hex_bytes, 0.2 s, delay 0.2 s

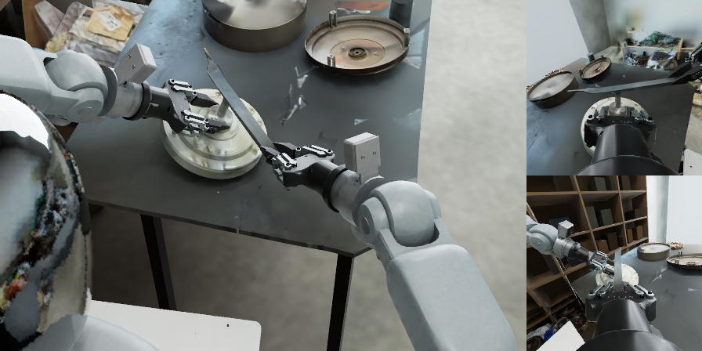R 5 898 827, -56 35 75, 83 20 53, 22. L -80 939 939, 68 61 40, 36 19 -91, 47. Camera 1033, 0 76 65, 100 1 0

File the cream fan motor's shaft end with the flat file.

7E58087E680A7C37FAFFF800800800800800800FC9
